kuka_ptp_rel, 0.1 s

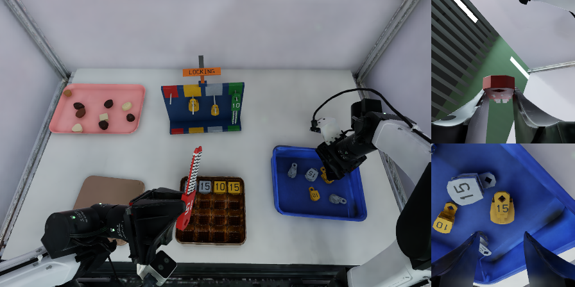R joints -11 103 69 -48 -9 -45, 325 -367 59, 17 12 -98, 58 -81 0, 45. L joints -45 67 18 81 49 107, 132 26 356, -15 -92 35, 63 -36 -69, 26. Camera 27 -23 737, 49 1 -87, 1 -100 0

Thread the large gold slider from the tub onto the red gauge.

R: PTP_REL {A1 0.02, A2 0.14, A3 -0.14, A4 0.35, A5 0.00, A6 0.03}
R: GRIP(45.3)
L: GRIP(0.0)
